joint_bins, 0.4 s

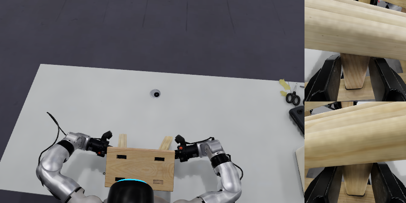R joints -53 -69 58 10 90 58 67, 225 -81 151, -17 96 -24, 42 -15 -90, 28. L joints -87 70 -115 10 -110 34 -74, 227 85 150, -18 -95 -24, -42 -15 90, 28. Camera -30 -50 1043, 49 3 -87, 6 -100 0

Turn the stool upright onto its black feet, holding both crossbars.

133 142 143 144 132 159 136 0 148 111 128 144 127 163 115 0
